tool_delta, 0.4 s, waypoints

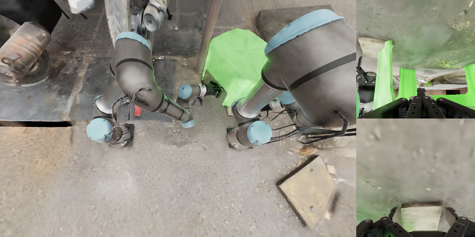R 484 753 325, -56 82 11, -12 5 -99, 87. L 297 632 433, 88 35 31, -33 0 94, 0. Camera 770, -1 95 32, 100 1 0

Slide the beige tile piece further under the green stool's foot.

R503499505500500500501 L500500500500500500499
